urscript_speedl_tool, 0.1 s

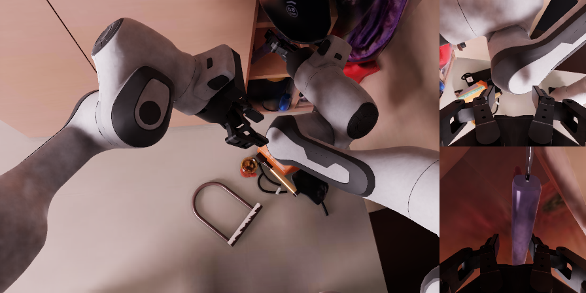R 133 728 504, -37 42 83, 78 62 3, 41. L 69 641 242, 70 70 -16, 8 -29 -95, 51. Camera 1098, -1 95 30, 100 1 0

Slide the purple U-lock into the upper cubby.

speedl(in_tool([-0.050, 0.007, -0.084, 0.00, 0.00, 0.00]), a=5) # right
rq_move(117) # right
speedl(in_tool([0.000, 0.000, 0.000, 0.00, 0.00, 0.00]), a=5) # left
rq_move(101) # left
